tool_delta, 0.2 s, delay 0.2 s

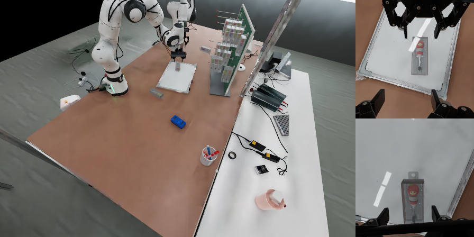R 48 769 1285, 4 98 20, -100 5 -1, 72. L 72 700 1423, 0 93 -37, -100 0 0, 75. Camera 876, 4 80 60, 100 -6 0

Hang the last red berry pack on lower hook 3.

R486500513495496503499 L500500500500500500501
